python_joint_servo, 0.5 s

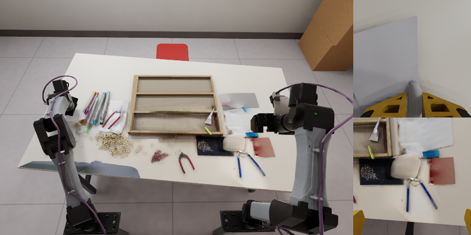R joints -13 78 97 -84 -7 -10, 273 -355 303, 45 2 -89, -2 -100 -3, 93. L joints 20 147 123 -37 -9 -56, 558 544 15, 40 32 -86, 91 -26 32, 9. Camera -109 -2 932, 55 -3 -83, -1 -100 2
right.servo_j([-0.236, 1.355, 1.690, -1.460, -0.121, -0.177])
right.gripper.move(0.093)
left.servo_j([0.356, 2.565, 2.147, -0.644, -0.162, -0.969])
left.gripper.move(0.009)

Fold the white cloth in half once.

left.servo_j([0.406, 2.295, 1.668, -0.216, -0.068, -0.990])
left.gripper.move(0.006)
